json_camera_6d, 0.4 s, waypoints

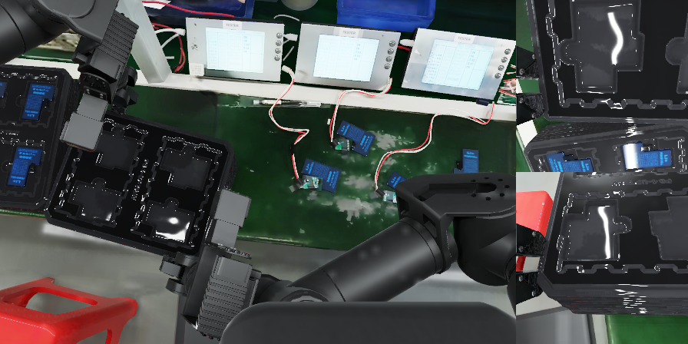R -132 159 724, -41 6 91, 87 33 37, 16. L -276 -118 789, -32 18 93, -91 -32 -26, 16. Camera 844, 0 -23 -97
{"right": {"position": [-0.132, 0.159, 0.724], "rotation": [0.280, -0.941, 0.192, 0.868, 0.333, 0.368], "gripper": 0.016}, "left": {"position": [-0.276, -0.118, 0.789], "rotation": [-0.247, 0.932, -0.265, -0.914, -0.315, -0.256], "gripper": 0.016}}

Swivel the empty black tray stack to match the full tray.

{"right": {"position": [-0.125, 0.137, 0.725], "rotation": [0.267, -0.954, 0.139, 0.869, 0.301, 0.392], "gripper": 0.016}, "left": {"position": [-0.287, -0.106, 0.788], "rotation": [-0.195, 0.938, -0.288, -0.930, -0.270, -0.250], "gripper": 0.016}}
